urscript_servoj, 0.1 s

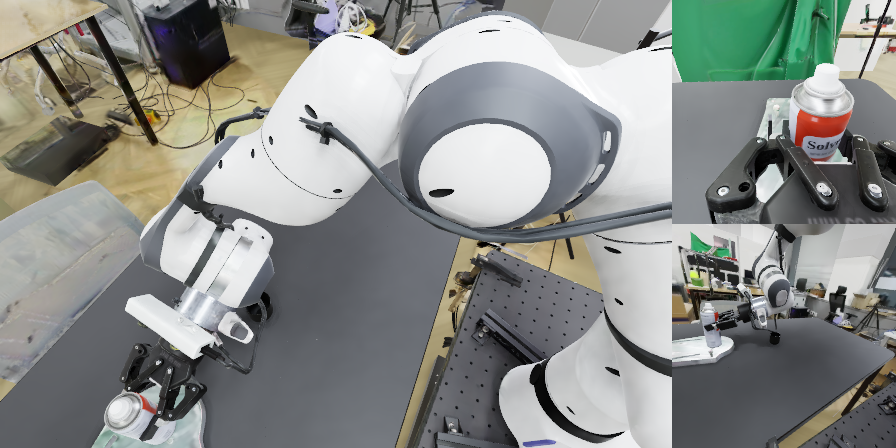R joints 0 41 16 -111 86 123 30, 558 354 111, 1 94 -33, 100 -1 0, 53. Camera 247 281 722, 30 -53 -79, -87 -50 0
servoj([-0.0015, 0.7227, 0.2776, -1.9339, 1.5030, 2.1415, 0.5227])
rq_move(99)

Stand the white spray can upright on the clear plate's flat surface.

servoj([0.0022, 0.7211, 0.2769, -1.9365, 1.5029, 2.1485, 0.5243])
rq_move(194)
